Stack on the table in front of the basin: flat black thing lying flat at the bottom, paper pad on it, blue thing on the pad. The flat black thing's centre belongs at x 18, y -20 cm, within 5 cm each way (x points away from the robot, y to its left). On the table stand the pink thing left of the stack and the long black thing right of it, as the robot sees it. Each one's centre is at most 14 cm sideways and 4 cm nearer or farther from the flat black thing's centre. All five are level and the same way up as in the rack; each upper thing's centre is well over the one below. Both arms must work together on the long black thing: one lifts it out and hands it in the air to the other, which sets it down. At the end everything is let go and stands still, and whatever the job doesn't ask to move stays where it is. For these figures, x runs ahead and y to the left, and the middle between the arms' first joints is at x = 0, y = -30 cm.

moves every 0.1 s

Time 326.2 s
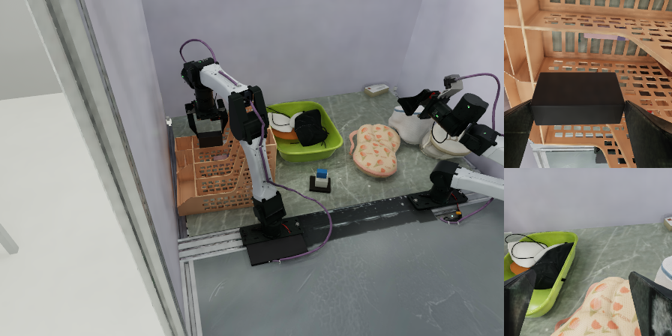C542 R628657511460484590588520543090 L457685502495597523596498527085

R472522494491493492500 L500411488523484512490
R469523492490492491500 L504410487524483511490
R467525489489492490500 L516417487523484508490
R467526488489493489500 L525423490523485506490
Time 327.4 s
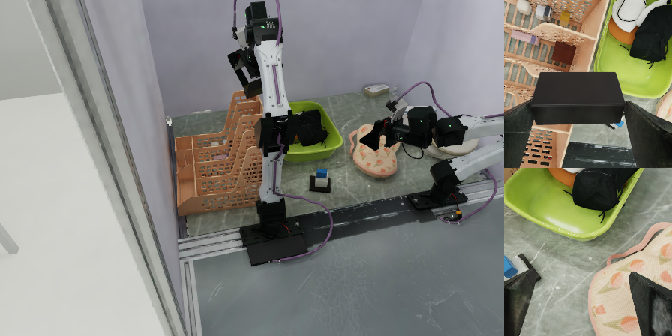C542 R595684493437526573576503565090 L502634498487575565587477544085

R477517482496499495500 L572514502498494483490
R478515483497499497500 L570523502494493484490
R479513485497499498500 L564535503490490487490
R480510486498500499500 L560542504488489489490
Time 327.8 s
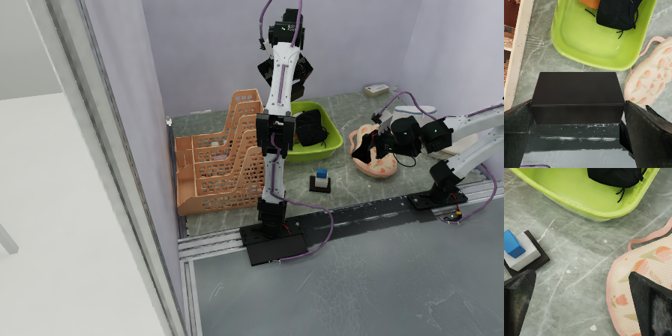C542 R589693487437536569573498568090 L527641497499581558584469545085

R479507490498500500500 L555550505487487493490
R479507492499500501500 L553555508487486496490
R481505498499501502500 L551560511487485498490
R482504500500501502500 L550564513487485500490
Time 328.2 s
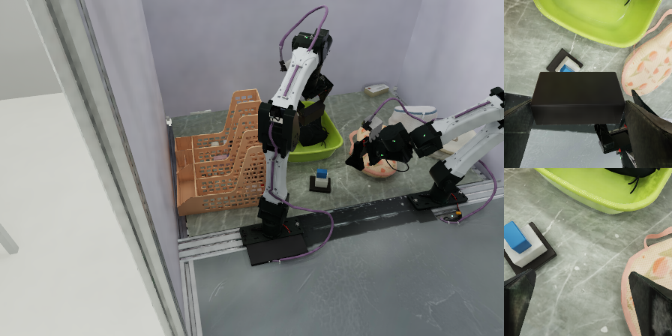C542 R584699485438540568572495569090 L544658494498591542579476556085

R483502502500501503500 L548567512488485500490
R483500504499500504500 L547566509489486500490
R485498504499500504500 L543562507490486500490
R488496505500500504500 L539558507491487501490
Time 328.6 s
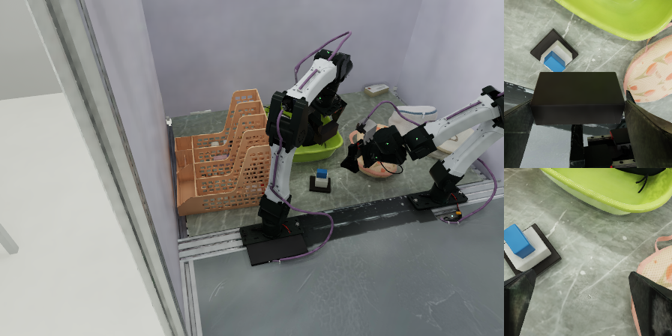C542 R581702486438540567572496569090 L558677494493596527573487567085

R490496504500500503500 L533552507492487500490
R492495503501500503500 L528549505491488500490
R494495503 L522542503492490500490
R495495503 L519537502492491500490
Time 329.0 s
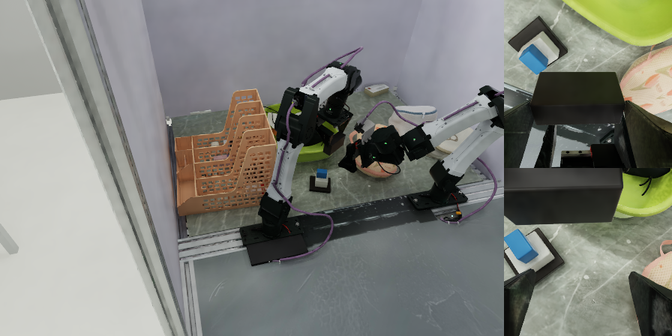C542 R579702486437540567573498569090 L566689495490598519566493574085

R497495503 L513529500493494500490
R497496503 L509523499494495500490
R498496502 L505516499496497500490
R498497502 L503513499497498500490
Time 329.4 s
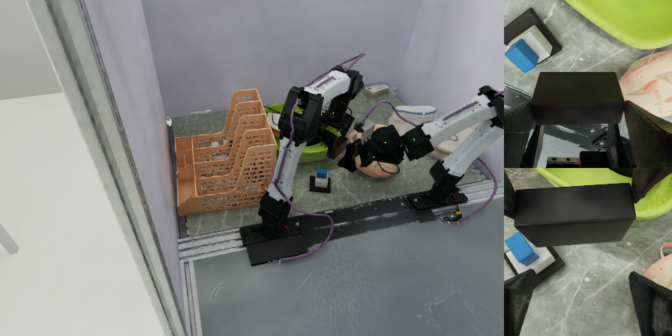C542 R579701486437539567572498569090 L569693496490598515563495578085

R499497501 L501511499
R499497501 L501511499
R499497501 L500511499
R499498500 L500511499
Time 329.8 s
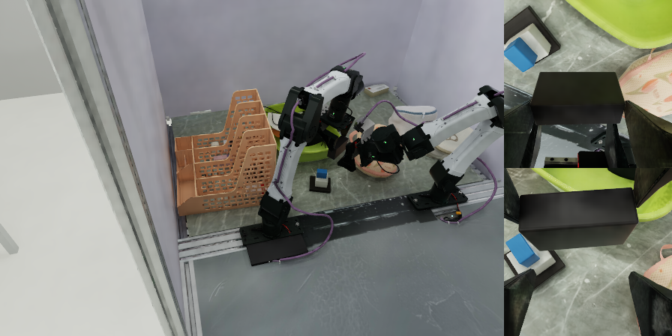C542 R578701487437538567572498569090 L569693496490598515562495578085

L500511498
L499508498
L499504499
hold
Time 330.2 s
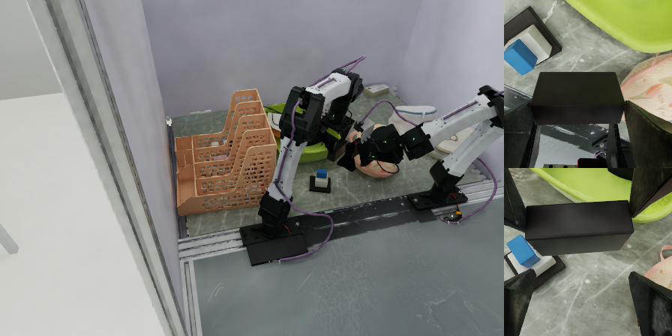C542 R578701487437538567572498569090 L569696496489599513562497578085

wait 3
L501500498500501500490
L503499496500502500490
L507499493501503500490
L511498491501505500490
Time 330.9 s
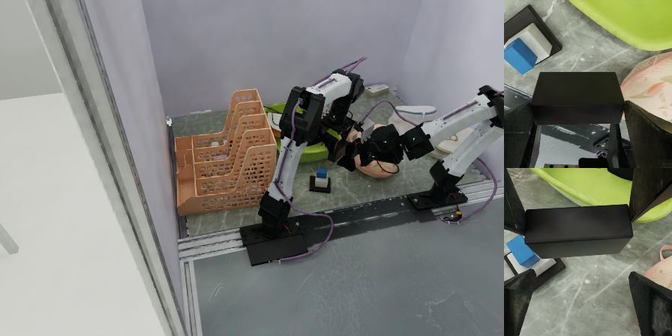C542 R578701487437538568572497569090 L570696495489599513564497577085

L512498489501506500490
L512498489501505500490
L510498491501505500490
L508498492501504500490
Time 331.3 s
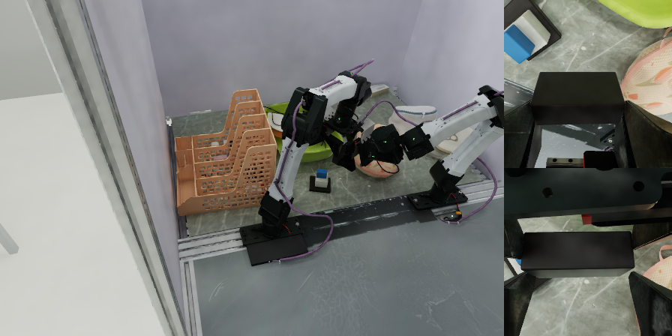C542 R578701487437538568573497569090 L574696491490599513568497574085

L506497495501503500490
L504497497
L502497499
L501497499
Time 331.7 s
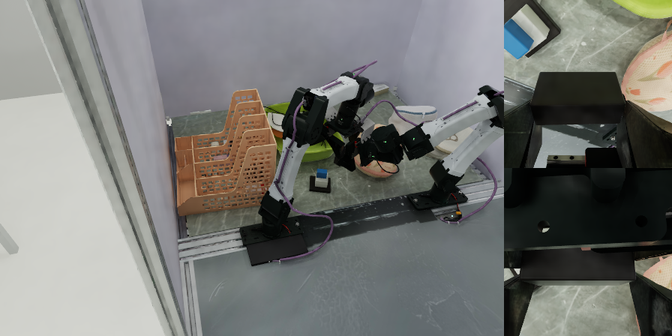C542 R578701487437538568573497569090 L575696490490599514569497572085

R500500500500500500480 L501497500
R501500500500500500480 L501497500
R501500500500500500486 L500497500
R501500501500500500487 L500498500
R501500500500500500486 L500498500
L500498500
L500498500
L500498500
L500498500
L500498500
L500498500
L500498500
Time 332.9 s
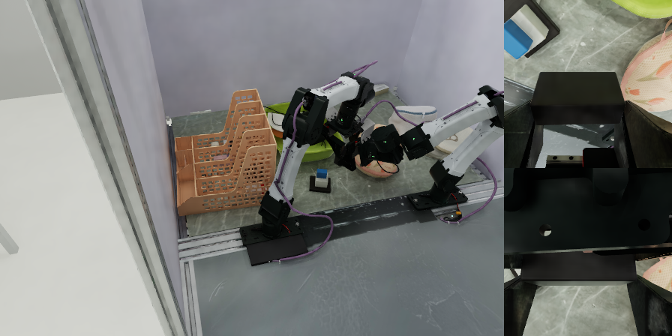C542 R578701487437538568573497569085 L575696490490598514569496572085

L500498500
L500498500
L500498500
hold
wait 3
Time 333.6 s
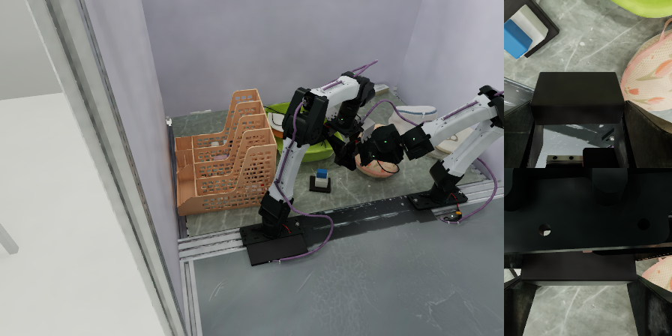C542 R578700487437538568573497568085 L575696490490598515569496572085

L499500499500500500514
L500500499500500500506
L499500499500500500506
hold
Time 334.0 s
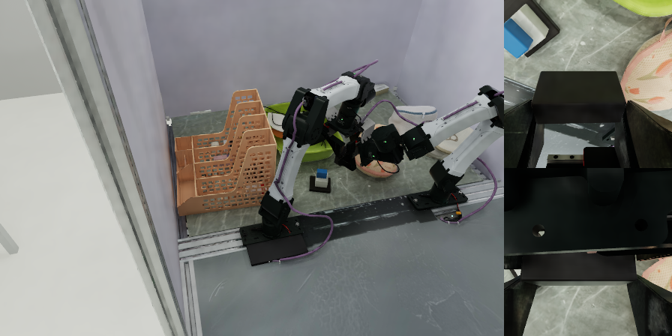C542 R578700487438538568573497568085 L575696490490598514569496572089

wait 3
L497495503
L495491505500499499500
R500503499 L493482509
R501505498500501500490 L493476511
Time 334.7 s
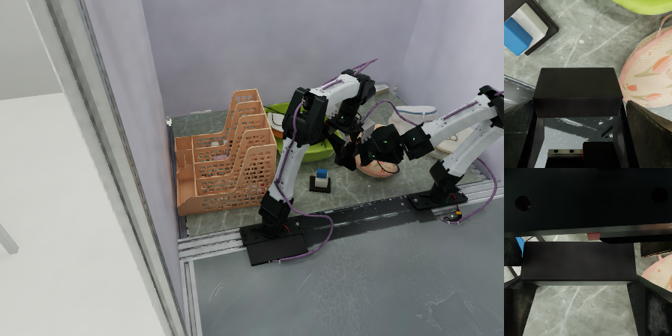C542 R579701487438538568573497568085 L575692491491598516569495572089

R503511496500505500490 L486467515501501501500
R505515494500508501490 L480464516502503503500
R508524491501513500490 L468461508508509505500
R513531492502518500490 L457461501515514507500
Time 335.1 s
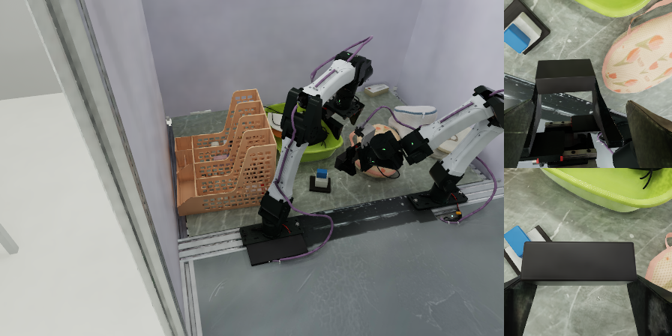C542 R579706484441539570576498565085 L572678495495597523571487569089

R515534494503520500490 L443461495521516508491
R516533497503520501490 L434453496527517507491
R512527501503516503490 L428454506528514504478
R507522504504512504490 L428460516526511504484
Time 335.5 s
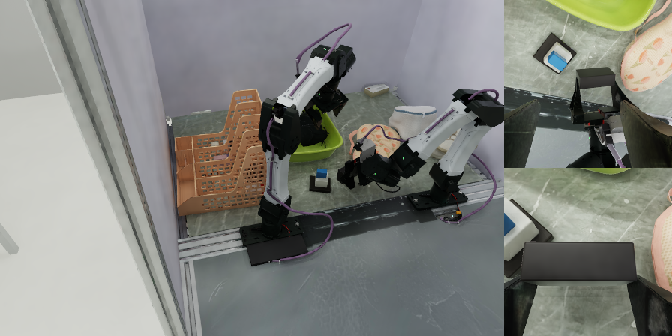C542 R583718481452541578584496554085 L552663489498589545580475554071

R503516505504508504490 L429470525521508505475
R502514505504506503490 L431474528517507506485
R502512503504504503490 L432477529515506506476
R501510503504503503490 L433477527514507505485
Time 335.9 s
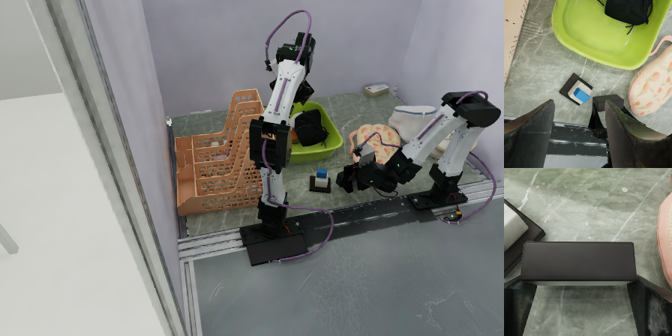C542 R583723481455540580586497550085 L526653493493580559580469551043

R501508503504502502490 L433480527514507506475
R501506503504502501490 L432483527514508507484
R500502503504502501490 L431489529513509509474
R502501503504502500490 L429495531513509509484
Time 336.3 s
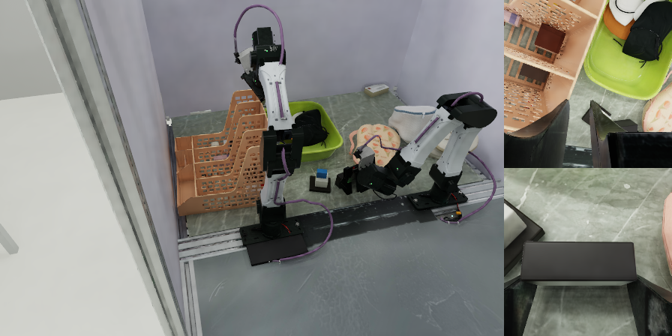C542 R583725482454539580587499550085 L502648495486574566580469551013

R503501502503502499490 L429506532512511508481
R503501502503502499490 L429514534511512507492
R504502502503502499514 L434530537509515503500
R504502502503501498507 L438541538509518500500
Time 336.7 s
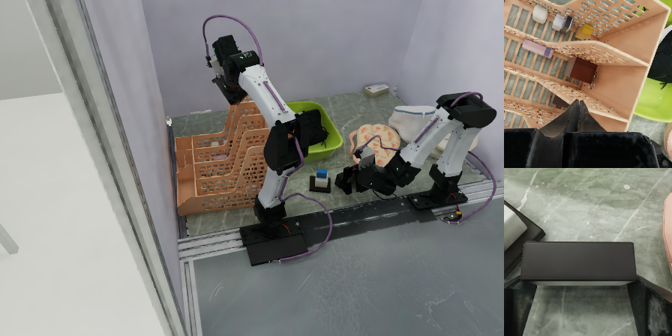C542 R583725482455538581587500549087 L479654499486571569582469549000

R504501501503501498506 L451556537508520495500
R504499499503501498500 L462563535508522491500
R506497495 L477569533509523489500
R507496492 L486572530509522487500
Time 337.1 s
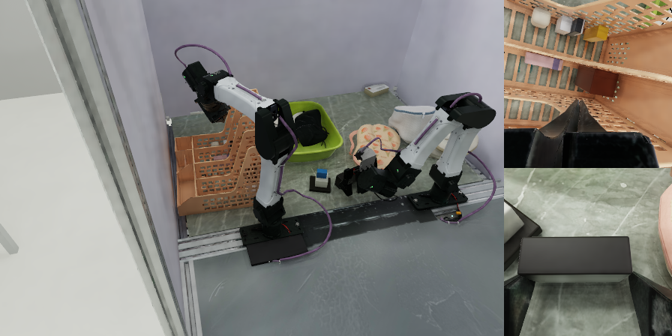C542 R584725481455537581587497549090 L469676504505572569583458537000

R507493490 L493568525510520488500
R506489489 L496562523510518489500
R504479490 L497550520511514491500
R503470492 L497542517511512493500
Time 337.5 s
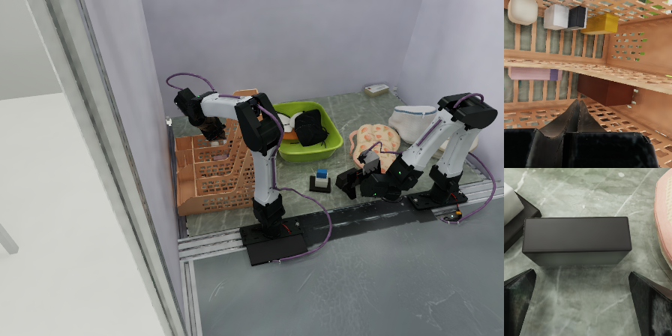C542 R587724477455537581587495550090 L469696507524569568581447526000

R503459494 L497530513510509495500
R505454496500501502500 L496521511510507497500
R510451502500498500500 L497513509509505498500
R515451508501496499500 L497509507507503498500
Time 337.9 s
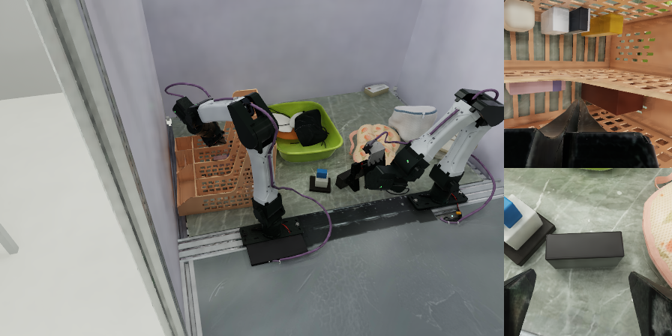C542 R587711476453536581587500550090 L469701509529566569581444519000

R519450514501494498500 L497507506506502498500
R521452517501491496500 L497507505505502497500
R521462518502491493500 L498507504504502497500
R520472515502490491500 L498508504504502497500
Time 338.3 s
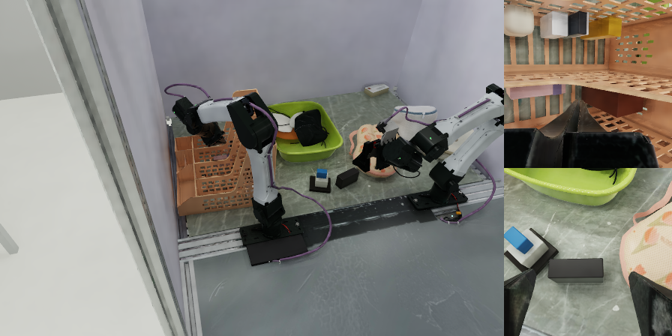C542 R591694480447532579584506554090 L468701510530564571580443518000

R514487509502490489500 L498507503503501498500
R510496505501491489500 L500504502503501499500
R506502502500493490500
R504505500499495492500
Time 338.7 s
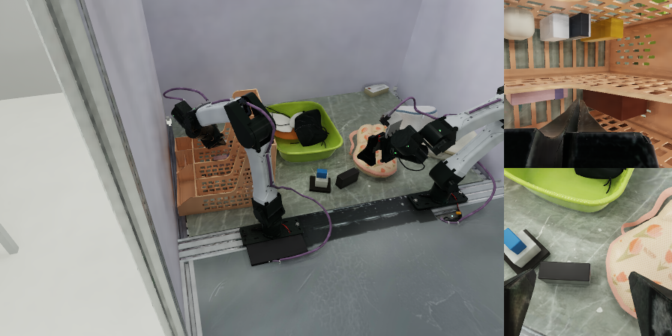C542 R594690482445533577582500558090 L468703510532562572580442515000

R502505499499496494500
R501503499498497496500
R500502499498497497500
R500502499498497497500
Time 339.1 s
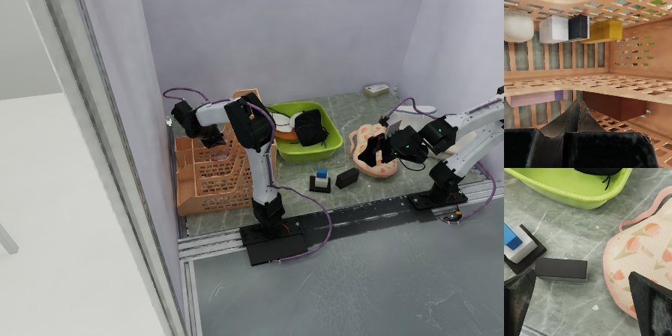C542 R595691482445535576581498559090 L468702511532561572580442515000

R500501499498497498500
hold
hold
hold
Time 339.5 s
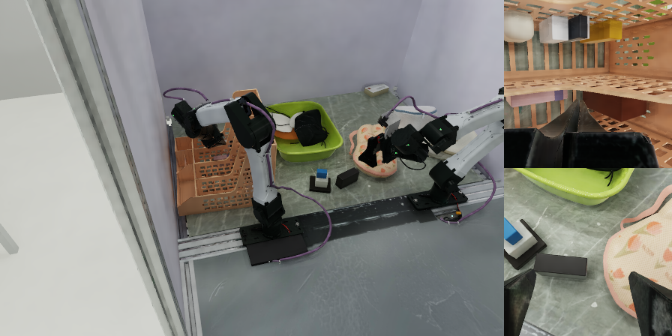C542 R595692482444537574579497561090 L468702511532561572580442515000

hold
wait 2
L503502500499500500500
L506505501498501500500
L509510502
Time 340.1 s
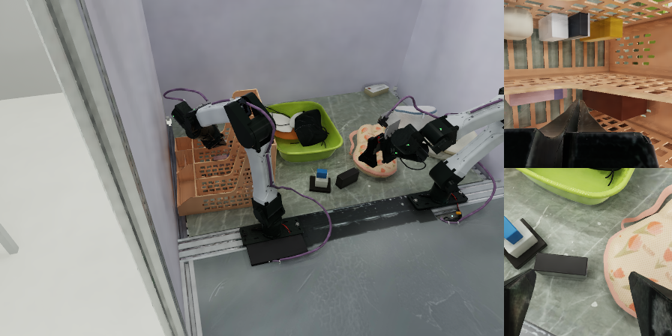C542 R595692482444538574579497561090 L469703510532562572579441515000

L512513503
L516520505
L519523508499501502500
L517523510
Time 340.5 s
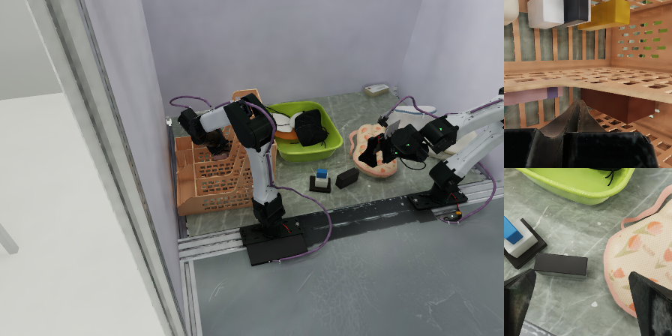C542 R595692482444538574579497561090 L475711509535563569578440515000

L514522511500500503500
L507521511501499504500
L503520511501498503500
L497519509501497503500
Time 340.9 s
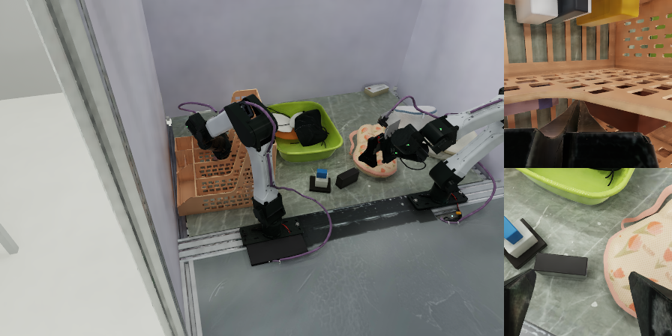C542 R595692482444538574579497561090 L478717510535563569579441514000

L493519507501497502500
L495516505
L496512505
L498507505
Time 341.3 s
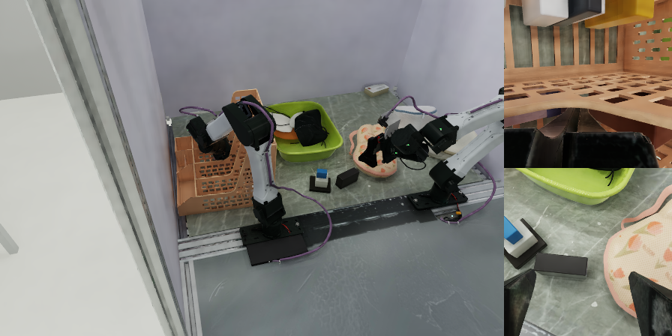C542 R595692482444538574579497561090 L478720511533563570580441514000

L498506505
L498506504498499502500
L498507504497499504500
L492507502496499509500
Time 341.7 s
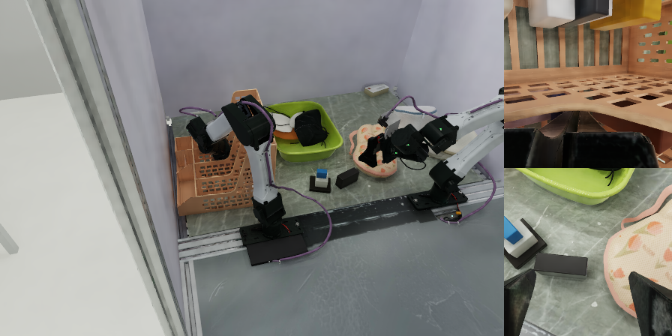C542 R595692482444538574579497561090 L477721511531564570581443516000

L488504501496499513500
L483502501496500517500
L479500500496500521500
L479497500497501522500
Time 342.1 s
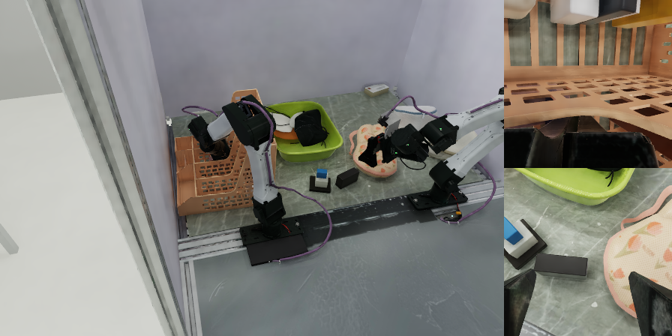C542 R595692482444537574579497561090 L474724510523571566586453520000

L479493501498501521500
L482490502499501518500
L485489503500502515500
L489489504501502511500
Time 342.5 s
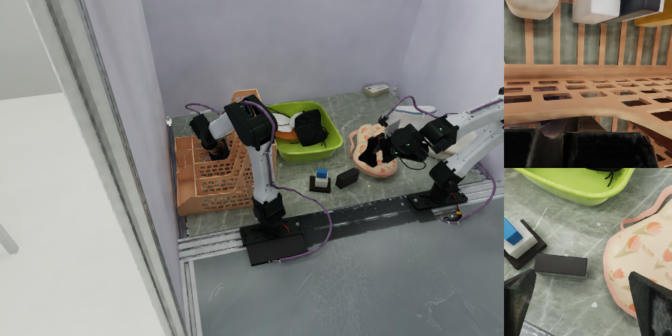C542 R595692482444537574579497561090 L470725509514576563591465522000

L492488504502502509500
L494488505502502507500
L495487505502501506500
L496487505503502506500
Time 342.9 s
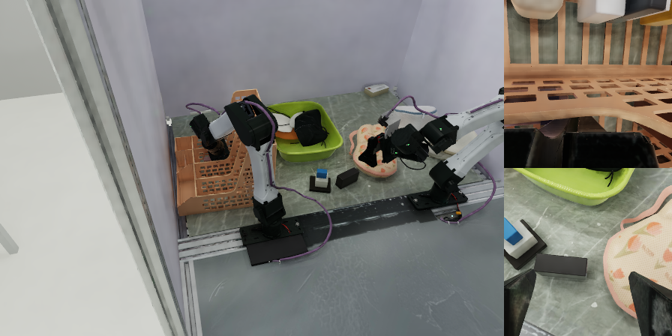C542 R595692482444537574579497561090 L469726509513577563592467522000

L496487505503502505500
L497488505503502505500
L498491505502501503500
L499495504
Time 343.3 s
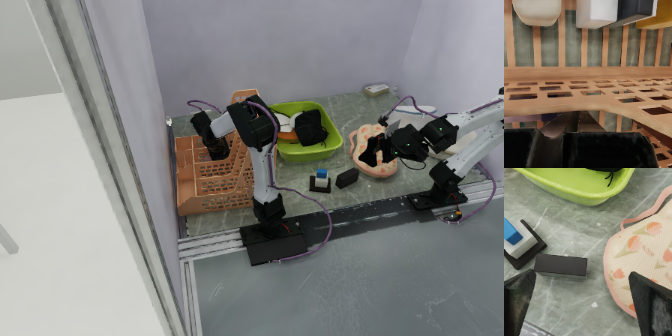C542 R595692482444537574579497561090 L469723509510576564593470520000

L498497503
L499499501
hold
hold
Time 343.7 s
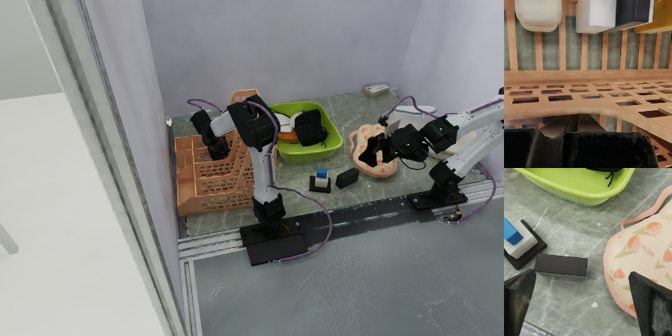C542 R595692482444537574579497561090 L468722510510576565594471520000

L501498499
L502496500
L502488500499500501500
L503479500500500503500
L498472499500500507500
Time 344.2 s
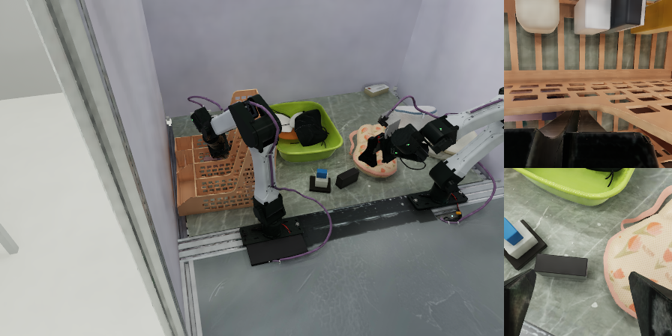C542 R595692482444537574579497561090 L468719511509576565594473519000

L494470497500500510500
L481482493498499512500
L470495488497498513500
L469505487496498511500
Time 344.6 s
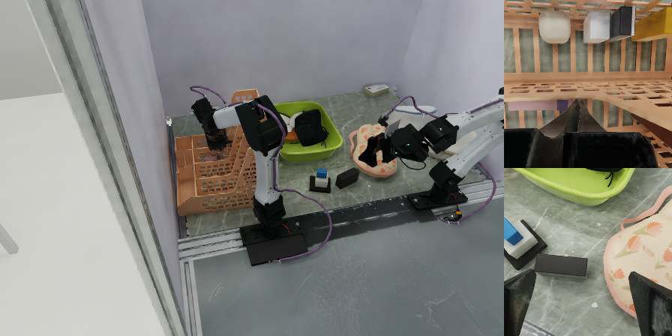C542 R595692482444537574579497561090 L464711510500575566597484519000

L470508487497498510500
L476507490497498508540
L482506494498499506540
L487506497499499504540
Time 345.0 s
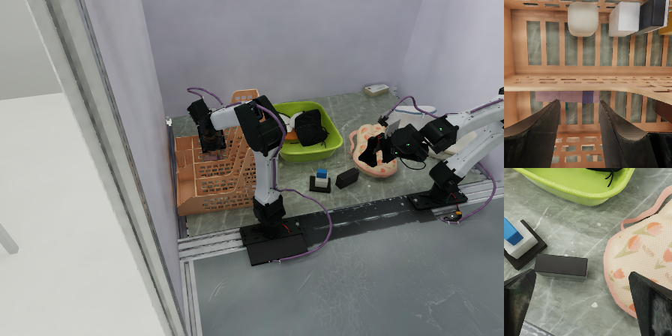C542 R595692482444537574579497561090 L459712508494577564598492519039

L490505498500499502540
L491505498500499501540
L492505499500499501528
L493505499500498501506
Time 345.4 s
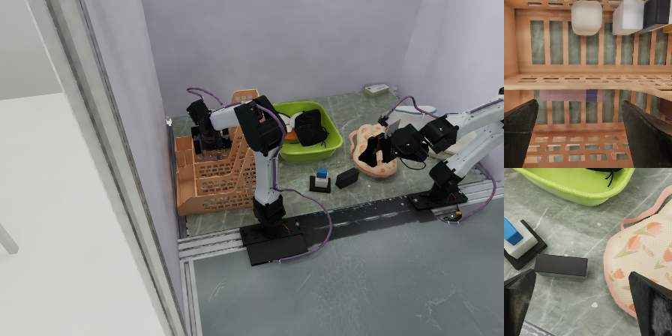C542 R595692482444537574579497561090 L458712507493577564598493519081

L493505499
L494505499
L496506499
L499506499
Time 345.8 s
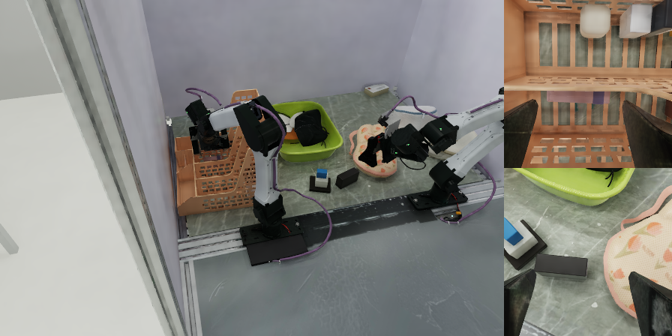C542 R595692482444537574579497561090 L456712507491576564598494520082

L501506499
L502505498
L502503498
L502503498
L502503498
L502503498
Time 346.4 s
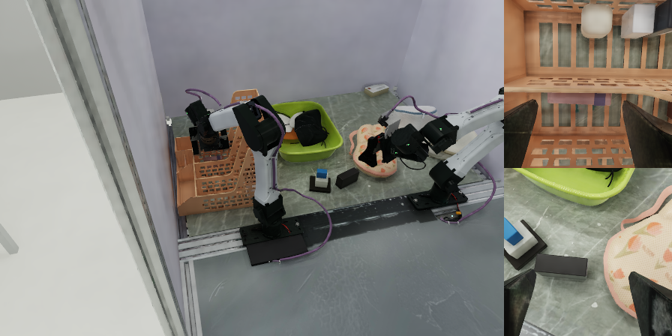C542 R595692482444537574579497561090 L456713507491576564598494521082

L502503498
L502501499
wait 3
L502502502500501500500
L503503503500502501500
L503508504
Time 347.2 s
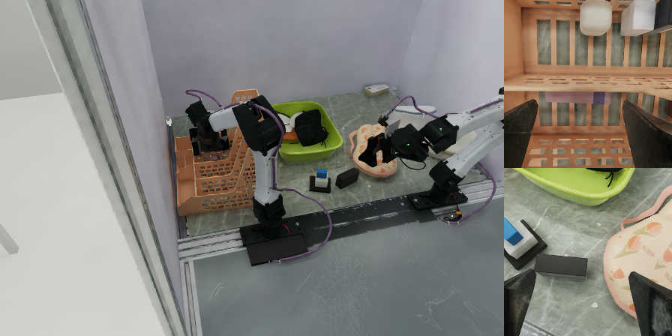C542 R595691482444537574579497561090 L457714507492577563598494521082

L502512503500502503500
L501515503
L500513504501501503500
L500510506502502502500
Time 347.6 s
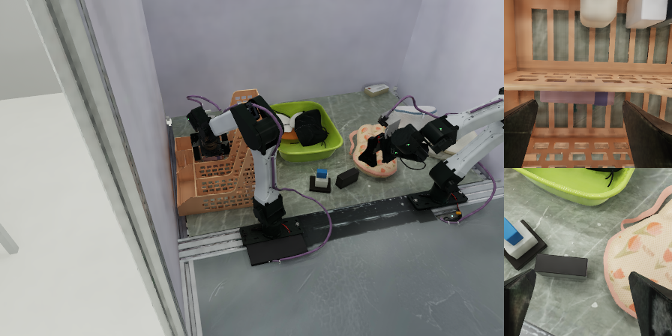C542 R595691482444537574579497561090 L457719506491578562597494521082

L499505507502502502500
L500505507502502502500
L501505506502502502500
L502506505502502502500
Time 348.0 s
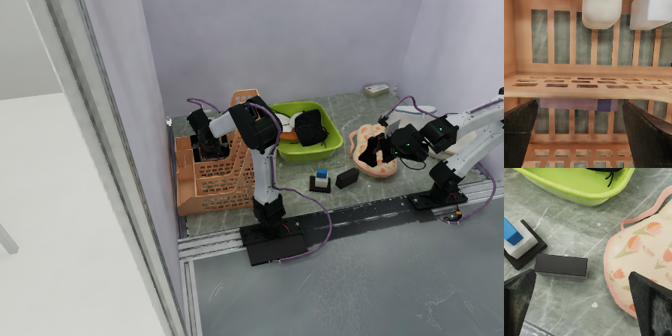C542 R595691482444537574579497561090 L457721506491577563598495521082

L502505505
L501503506501502502500
L501501506
L501500505
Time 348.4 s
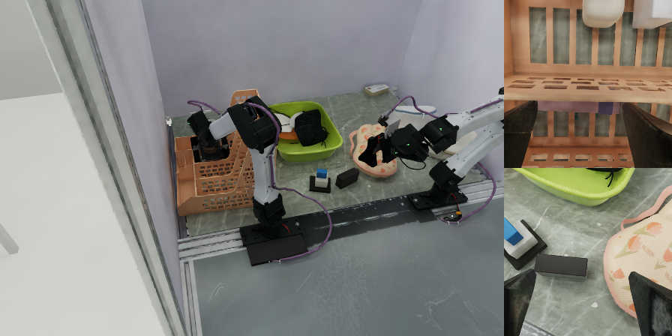C542 R595691482444537574579497561090 L456723506490577563598495522082

L502499505
L502499505
L502499505
L503499505
L502499504
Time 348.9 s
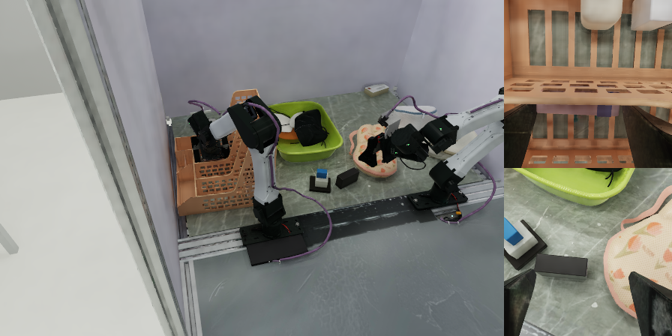C542 R595691482444537574579497561090 L457723507490577563598495521082

L501499503
hold
hold
hold
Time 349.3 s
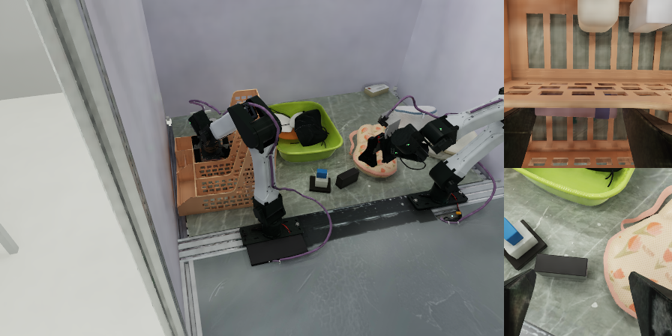C542 R595691482444537574579497561090 L457723508490577563598496520082

L500500500500500500478
L500499500500500500478
L500499500500500500483
hold
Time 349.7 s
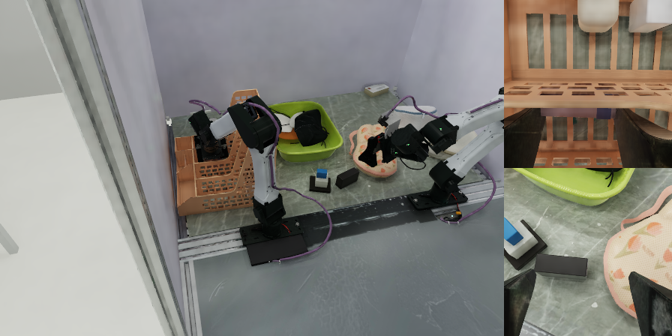C542 R595691482444537574579497561090 L457723507490577563598496520063

hold
hold
L500500500500500500507
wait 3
L499498498
L497496497501499499500
L498492495
L498488494
L500481493
L500473492
L499462493
L497454495
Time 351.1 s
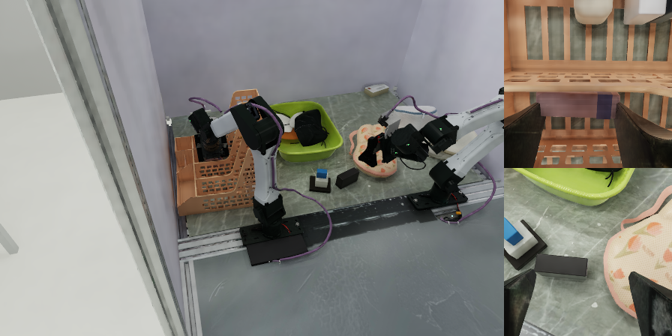C542 R595691482444537574579497561090 L458719506491578562598495520063

L496447497
L498446497
L500451496
L501456494
